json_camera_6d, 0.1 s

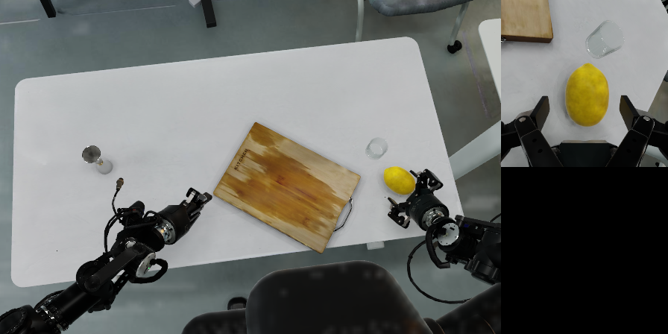R 393 49 1178, -16 -41 90, 56 -79 -26, 86. L -107 74 1099, 49 -37 79, 31 -77 -55, 0. Camera 1206, 0 -29 -96
{"right": {"position": [0.393, 0.049, 1.178], "rotation": [-0.816, -0.460, -0.351, 0.557, -0.787, -0.264], "gripper": 0.086}, "left": {"position": [-0.107, 0.074, 1.099], "rotation": [-0.817, -0.516, 0.259, 0.313, -0.773, -0.553], "gripper": 0.000}}

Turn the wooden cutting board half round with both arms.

{"right": {"position": [0.369, 0.031, 1.166], "rotation": [-0.889, -0.338, -0.310, 0.423, -0.865, -0.271], "gripper": 0.047}, "left": {"position": [-0.074, 0.090, 1.104], "rotation": [-0.770, -0.588, 0.248, 0.411, -0.754, -0.512], "gripper": 0.000}}
